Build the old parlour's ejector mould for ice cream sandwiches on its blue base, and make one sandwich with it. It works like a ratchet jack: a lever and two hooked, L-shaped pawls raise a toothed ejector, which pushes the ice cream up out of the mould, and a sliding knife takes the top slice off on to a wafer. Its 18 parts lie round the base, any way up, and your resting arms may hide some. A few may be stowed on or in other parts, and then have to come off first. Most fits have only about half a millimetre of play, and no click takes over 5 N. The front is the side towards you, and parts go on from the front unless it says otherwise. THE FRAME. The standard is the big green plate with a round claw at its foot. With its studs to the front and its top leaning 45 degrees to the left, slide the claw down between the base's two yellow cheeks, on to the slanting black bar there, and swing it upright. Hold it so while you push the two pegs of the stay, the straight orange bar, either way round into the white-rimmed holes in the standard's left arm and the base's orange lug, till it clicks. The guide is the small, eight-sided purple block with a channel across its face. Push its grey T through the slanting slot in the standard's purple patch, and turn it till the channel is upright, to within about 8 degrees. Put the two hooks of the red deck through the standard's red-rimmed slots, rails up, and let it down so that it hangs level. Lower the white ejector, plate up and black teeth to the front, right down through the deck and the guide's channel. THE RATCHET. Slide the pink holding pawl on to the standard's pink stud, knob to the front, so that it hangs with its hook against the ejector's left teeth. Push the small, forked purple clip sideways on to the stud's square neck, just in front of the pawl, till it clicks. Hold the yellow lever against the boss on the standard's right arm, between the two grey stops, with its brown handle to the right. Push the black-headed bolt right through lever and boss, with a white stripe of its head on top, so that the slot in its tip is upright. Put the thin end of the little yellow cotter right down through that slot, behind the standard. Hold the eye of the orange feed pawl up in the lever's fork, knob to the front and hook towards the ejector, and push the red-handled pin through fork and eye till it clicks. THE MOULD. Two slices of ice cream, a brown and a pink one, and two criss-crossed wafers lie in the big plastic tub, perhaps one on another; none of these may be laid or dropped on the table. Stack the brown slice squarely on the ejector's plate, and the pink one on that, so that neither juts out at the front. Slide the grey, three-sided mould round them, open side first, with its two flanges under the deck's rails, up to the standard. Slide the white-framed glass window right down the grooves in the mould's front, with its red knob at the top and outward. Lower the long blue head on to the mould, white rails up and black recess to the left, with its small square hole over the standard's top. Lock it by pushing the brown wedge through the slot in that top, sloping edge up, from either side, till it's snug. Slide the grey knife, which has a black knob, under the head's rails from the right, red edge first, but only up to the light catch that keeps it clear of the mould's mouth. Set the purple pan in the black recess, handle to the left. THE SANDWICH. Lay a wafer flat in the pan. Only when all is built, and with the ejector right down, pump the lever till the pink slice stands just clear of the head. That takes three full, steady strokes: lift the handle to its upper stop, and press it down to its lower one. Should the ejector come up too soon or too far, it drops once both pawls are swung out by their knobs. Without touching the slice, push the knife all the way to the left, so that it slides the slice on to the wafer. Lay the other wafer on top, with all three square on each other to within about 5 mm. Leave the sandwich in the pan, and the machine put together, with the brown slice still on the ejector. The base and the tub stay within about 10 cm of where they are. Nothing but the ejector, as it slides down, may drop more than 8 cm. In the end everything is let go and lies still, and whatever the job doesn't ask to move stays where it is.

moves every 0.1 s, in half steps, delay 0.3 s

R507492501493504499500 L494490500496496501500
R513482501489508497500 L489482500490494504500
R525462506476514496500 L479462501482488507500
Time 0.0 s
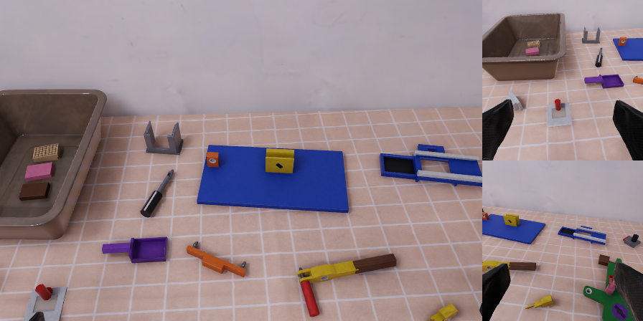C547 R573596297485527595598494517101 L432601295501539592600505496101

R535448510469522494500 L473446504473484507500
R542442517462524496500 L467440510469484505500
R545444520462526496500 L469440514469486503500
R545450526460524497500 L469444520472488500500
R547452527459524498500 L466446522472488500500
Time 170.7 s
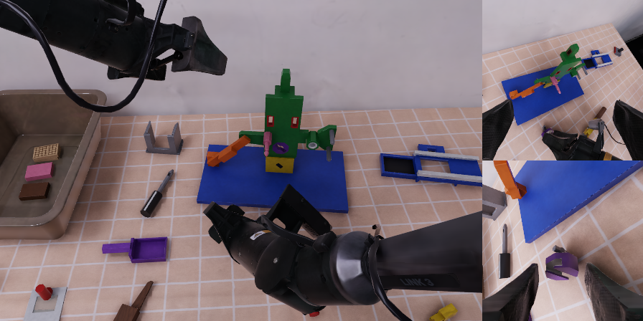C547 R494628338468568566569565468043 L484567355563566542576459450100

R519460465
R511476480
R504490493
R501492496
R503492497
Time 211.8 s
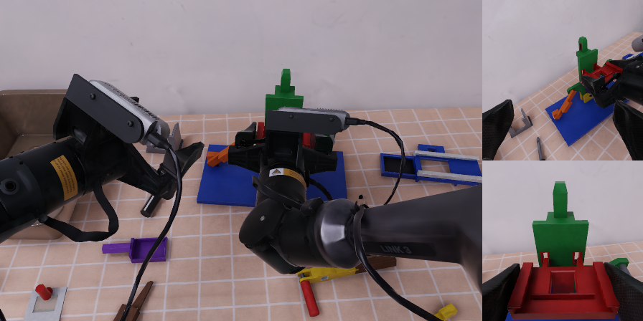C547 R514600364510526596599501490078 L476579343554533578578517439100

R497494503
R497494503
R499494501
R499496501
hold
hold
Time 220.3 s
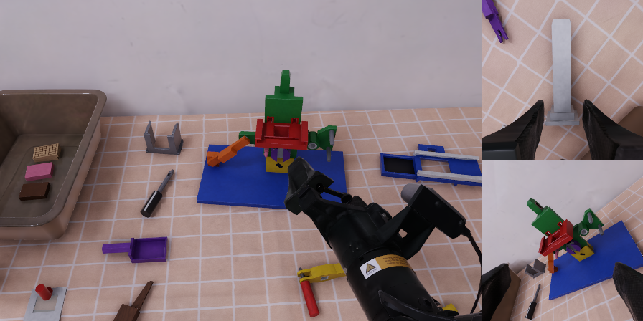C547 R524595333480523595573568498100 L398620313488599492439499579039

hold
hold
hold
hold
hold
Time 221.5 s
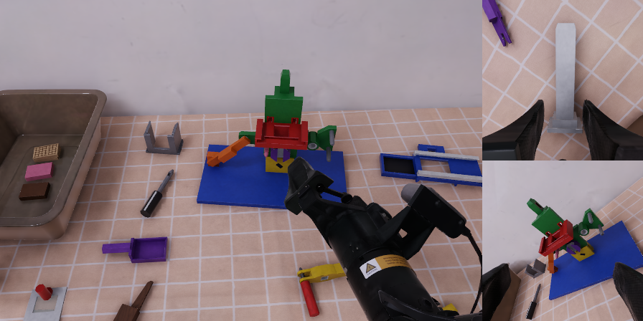C547 R524595333480523595573568498100 L397622312488599488437502578039

L497522497
L499520496
L500520497
L500522497
L500522497503500500500
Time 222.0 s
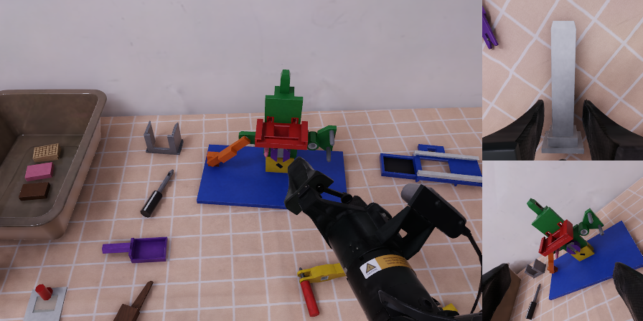C547 R524595333480523595573568498100 L396628312488599489438501578039

L500518497
L500512497
L501508499
L501506499
L501506499
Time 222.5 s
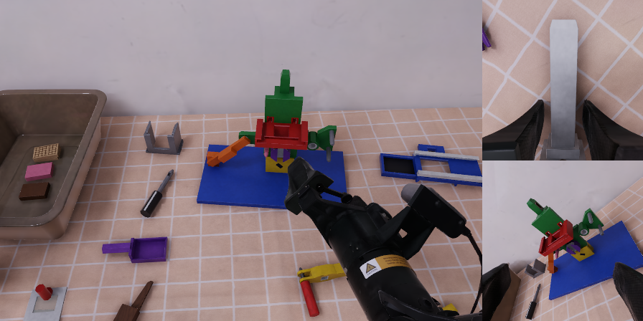C547 R524595333480523595573568498100 L396631311488599490437500578039

L501506499501500499474
L501504499501500499474
L501502499500500500487
L501502499500500500491
L501502499500500500491
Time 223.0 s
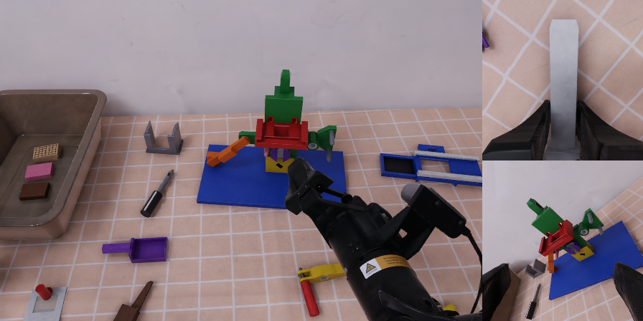C547 R524595333480523595573568498100 L396632311488599490437500578024

L501502499499500499491
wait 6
R499476504510492496500 L500490500
R499450507518484490500 L500480500
R499404504540472480500 L506454500501502499490
R500370500555464473500 L513430501501504496490
R500358483565460466500 L531422509504508490490
R499360467570460462500 L547426516506512486490
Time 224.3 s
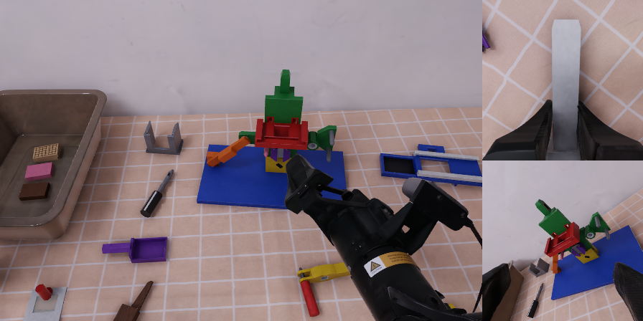C547 R524591334475518595575565507100 L396632311488599490438501578022

R497378446570464459500 L564442516507518482490
R496390434570466457500 L576452517509522477490
R495400426570470459500 L579458517511524477490
R492406426568472461500 L579458517511524477490
R489406429567474462500 L578458513511524477490
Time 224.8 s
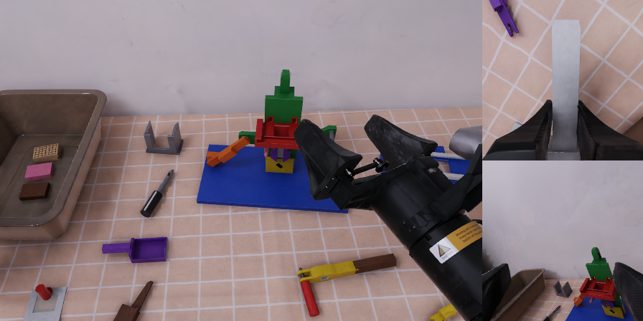C547 R524565329450487586579533551100 L403621311497600491442505582022

R489404432565476461500 L578458510511524477490
R490412436565480455500 L581456510513526476490
R493422442564484448500 L582456509513526476490
R502450453558494440500 L590452512516532473490
R509470463554502435500 L599448518519534470490
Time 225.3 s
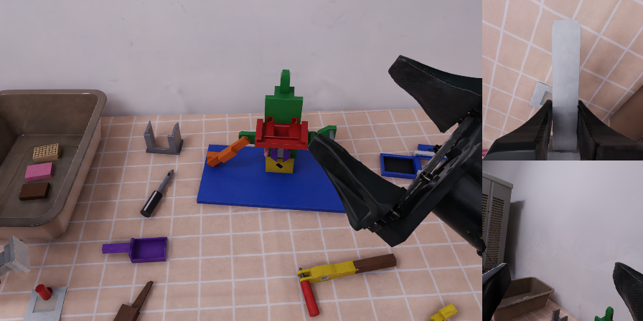C547 R522546314428469562568480570100 L418616314512599497456508590022

R520492477547510431500 L607440526524540470490
R530502487543518430500 L612436533528542469490
R544514502537526427500 L612432536533542470490
R555518513534532427500 L609430533533542470490
R544512516523526452460 L610426532536542471490
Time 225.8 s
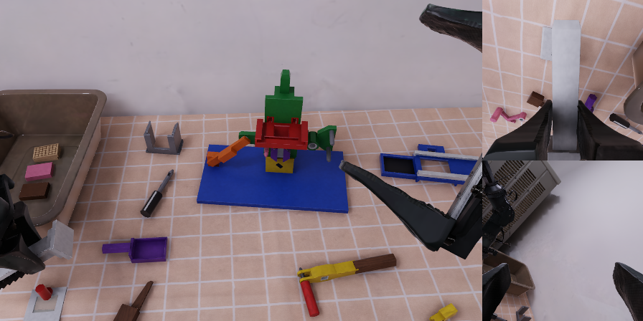C547 R523538305413482546543427553100 L436609316530595502478505597022

R527502513510516479460 L613422535537544469490
R514492511503510497469 L623414536543546469490
R510484510500508503489 L631408536547548468490
R508482509501508504500 L638400532550548465490
R508482509501506504500 L643394531553548462490
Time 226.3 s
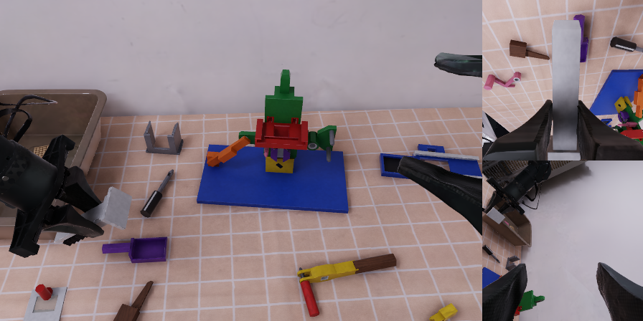C547 R529542304416505554516407534063 L457599324550586510504486599022

R507486507501506504500 L644388523555546459490
R504490504 L644384515557546461490
R503492503 L640378505558542459490
R501494501 L640372497557540458490
R500496500 L633368484555538456490
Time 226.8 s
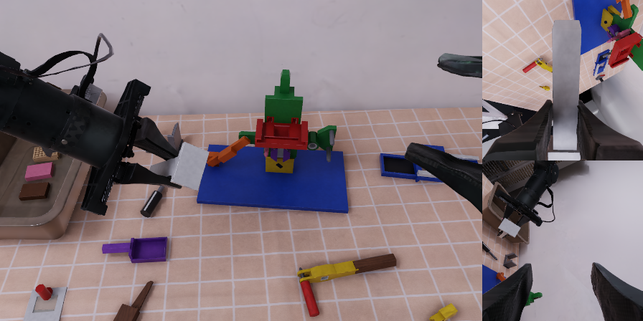C547 R530541305417505556517407533056 L484583329573567513528453584022

L629362477557536455490
L620358465555534454490
L616354458554532452490
L578392468538520465490
L541430479521510479490
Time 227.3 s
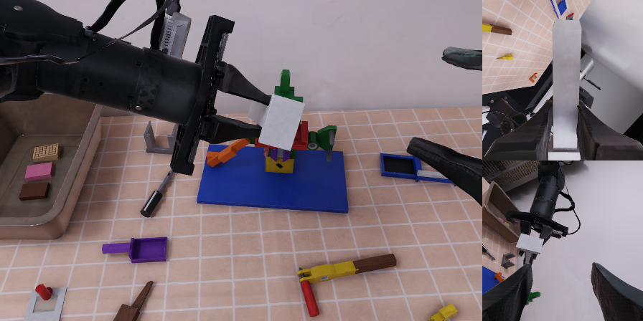C547 R531540306418504557518407533056 L511562328591540509529421553022

L514460489511504489490
L506470494509502494490
L506472494509502494490
L504470493507502496490
L504474493506502494490
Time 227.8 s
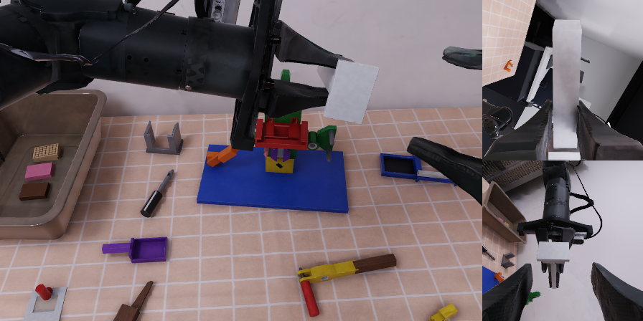C547 R531540306418504557518407533056 L523550324597523505520409536022

L501482493
L501488493
L500492494
L500496494
L500498497
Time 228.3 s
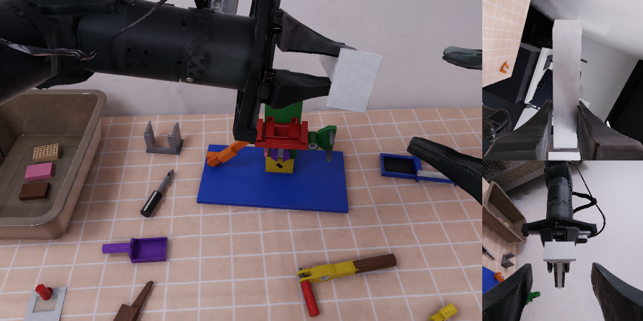C547 R531540306418504557518407533056 L523547325598521506518408534022

L500498497
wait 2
R487500510499498499500
R476500518
R466498522
R469502528
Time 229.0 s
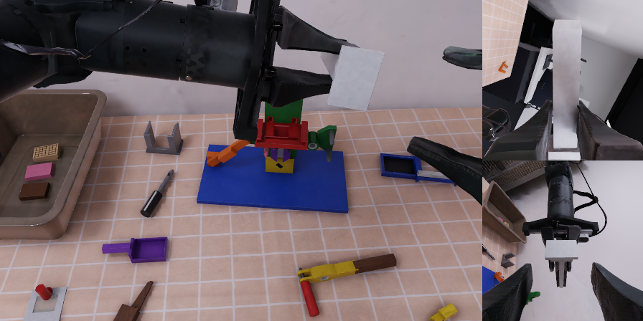C547 R531540306418504557518407532056 L523546324598521506518407533022

R473504527
R477504522500500500500
R486504517
R486504514
R484502513
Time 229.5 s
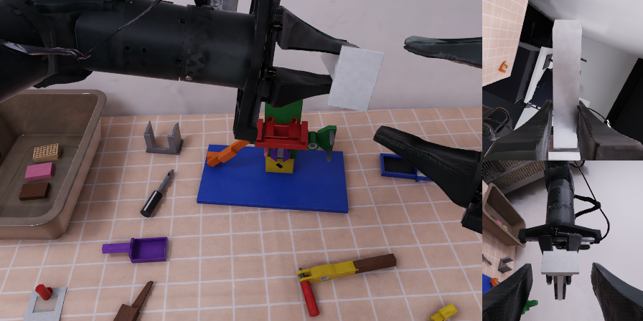C547 R525540308417503556518407532056 L523546324598521505518407533022

R482504515
R482504515
R486504514
R490504510
R493502507
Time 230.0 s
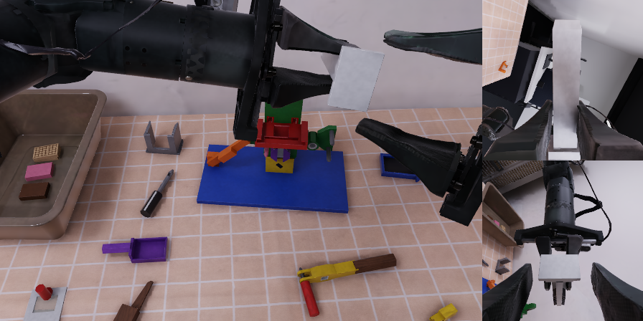C547 R522540311417503556518407531056 L523546324598521505518407533022

R494502506
R496502504
R496504504
R496504504
R497502503
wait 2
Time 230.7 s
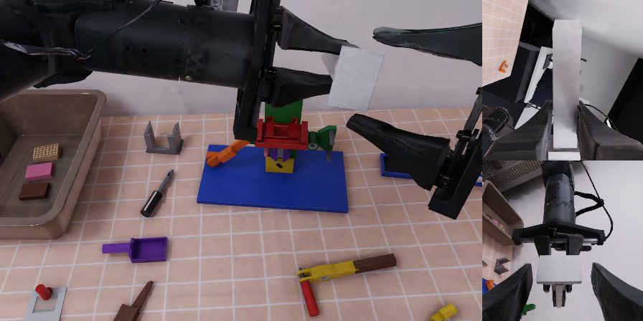C547 R521540312418503557518407531056 L523546324598521505518407533022

hold
hold
hold
R500502500497500500477
R500502500497500500477
R500502500499500499488
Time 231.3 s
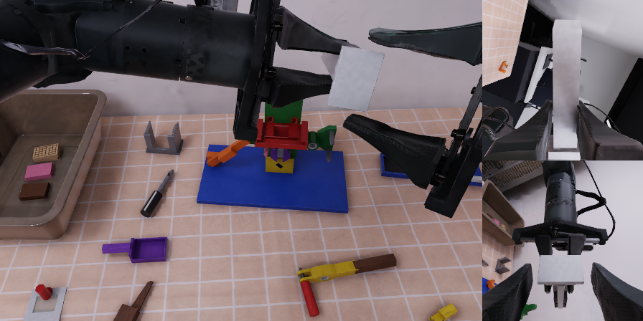C547 R521541313418504556518407532056 L523546324598521505518407533022

R500500500500500500491
R500500500500500500491
R500500500500500500491
hold
hold
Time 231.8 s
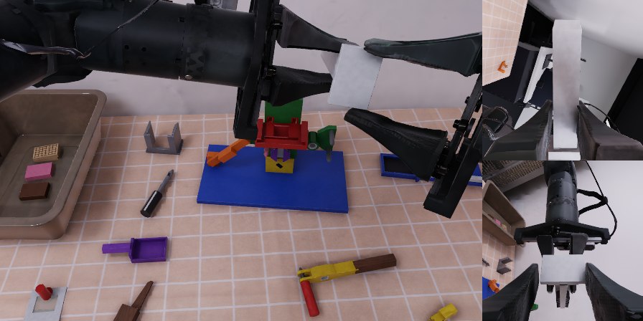C547 R521541313417504556517407533043 L523546324598520505517407534022

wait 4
R501500501
R501498501 L499502499
L499502499500500500514
L499502499500500500510
L499502499500500500506
hold
L500504503
L500502503
L500502503
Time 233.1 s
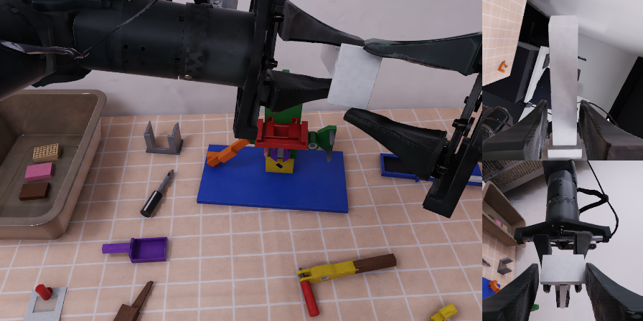C547 R520541313417505556518408534043 L523546324598520505517407532032

hold
L493500501
L486498503
L460494503
L435490505503500500500
L421498525517496503500
L419508541530496507500
R500492520490508507490 L425532572551494514500
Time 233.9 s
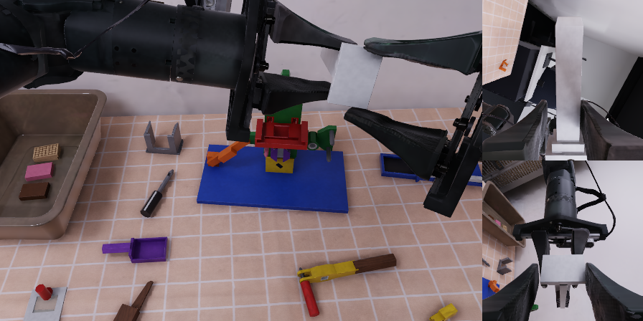C547 R520541313417504556518407533043 L520546323598520505517407534032

R500484540482514515490 L430550594566492519500
R498478578463528528490 L430566611575490524540
R498474609447540541490 L429574621580490527540
R496484624437548548490 L420574624583490533540
R498494629435550551490 L413576623585492537534
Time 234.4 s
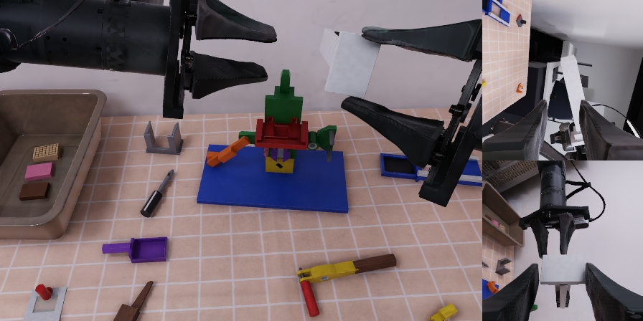C547 R520539316419504559522409536043 L505549335596523514522403508039

R498514623435552548490 L406578615580492541522
R494526613435552548490 L402580611580494544507
R489542600435554545490 L395582604576496549500
R487552592436556543490 L391584600576498551500
R485564576440560542490 L420558567551498537500
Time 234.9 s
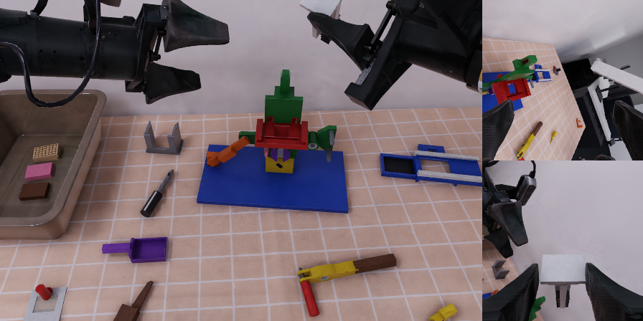C547 R519537341440511580560440553043 L489565357590530532542420458100

R485572565445562538490 L456530538528498523500
R487576547450562535490 L483508517510498510500
R488576537457560531490 L493500510504500504500
R490572521464558527490 L491502508
R491568511469556522490 L493504507
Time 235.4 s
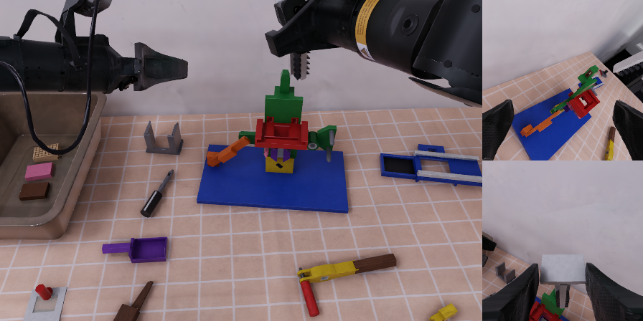C547 R515549359470534589591482538043 L474577370582537545558452434100

R500558508479550515490 L493504507
R507548510486544508490 L494504506
R513542513496532501490 L494502503
R515538513501522499490
R514522509504512496490
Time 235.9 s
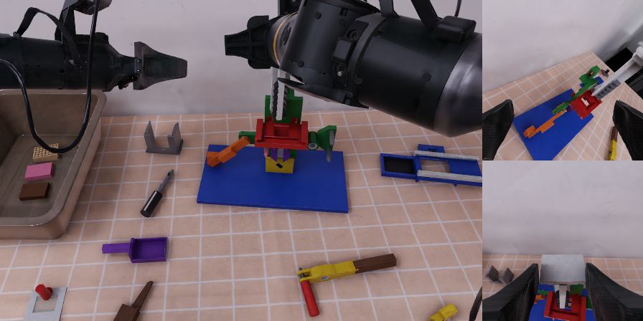C547 R512564364497550586600501503043 L473577371581537545558453433100

R508508503504506496490
R507502499
R507500496
R507500496
R507502496
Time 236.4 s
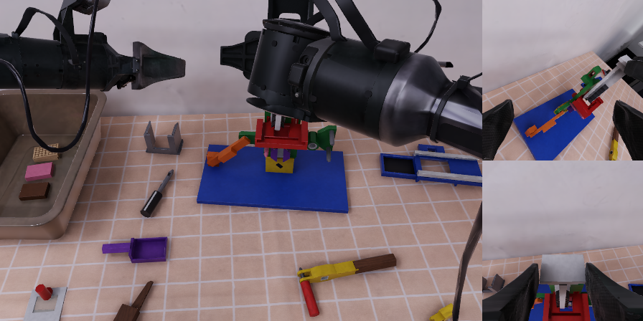C547 R513570367506551586600503491043 L473577371581537545558454433100

R506500497
R503500497
hold
hold
hold
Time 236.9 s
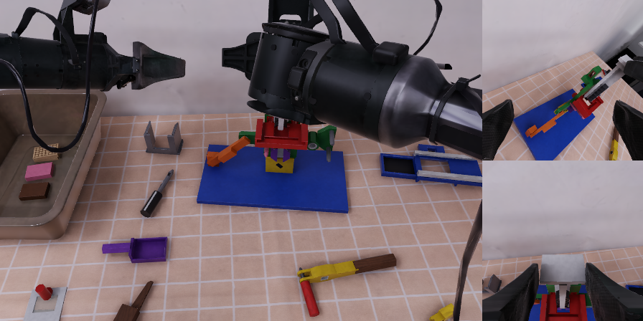C547 R513570367507550586600501491043 L473577371581537545558454433100

hold
R500498494501502501490
R500498489504504501490
R500498489
R500496492
R501492496
R503490497
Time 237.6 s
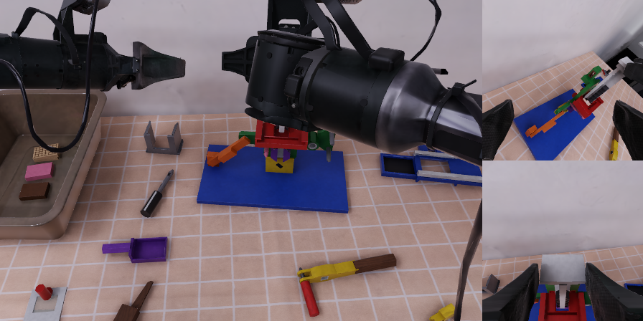C547 R513571366509550586599500490043 L473577371581537545558454433100

R504488499
R504490499
R503490500
R501496499
hold
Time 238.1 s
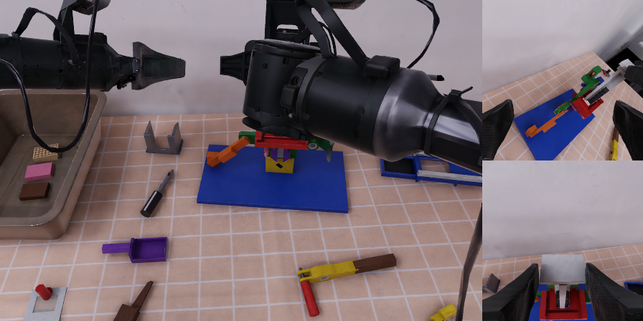C547 R513571365509549587599501489043 L473577371581537545558454433100

hold
hold
hold
hold
R501502501501500499490
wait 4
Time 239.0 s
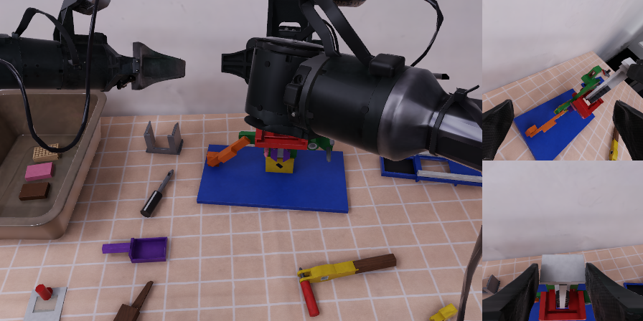C547 R514570365509549587599500489043 L473577371581537545558454433100

hold
R497500500
R497504500
R499508501
R499512501
R499514501
R499512501
R499508501
R496506501
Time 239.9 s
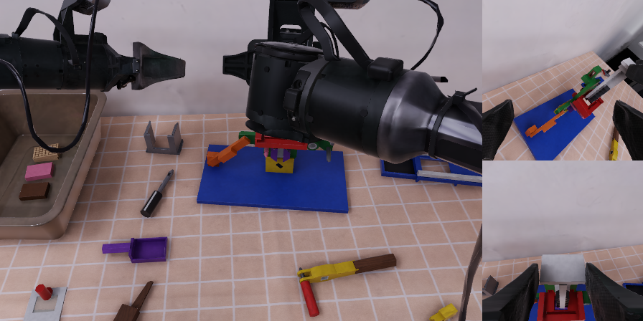C547 R514571365510548587599500488043 L473577371581537545558454433100

R496506501
R496506501
R496506501
R496506501
R497506500
R497506500
R499506501
R499504501
hold
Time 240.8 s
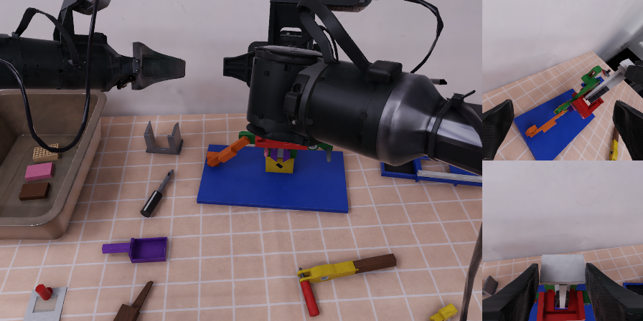C547 R514571365510548587599501488043 L473577371581537545558454433100

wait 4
R501502499
R503506497
R501512499
R503516500
R503516500
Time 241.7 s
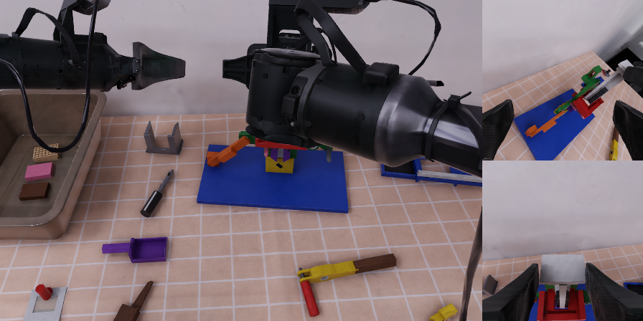C547 R514572365510548587599500489043 L473577371581537545558454433100

R501518499
R501520499
R501518499
R501520499
R500520500
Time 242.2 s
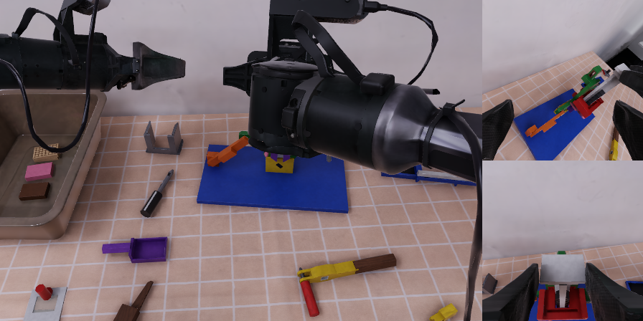C547 R514575365510548587599501489043 L473577371581537545558454433100

R500520500
R500520500
R501520499
R501518499
R500518500
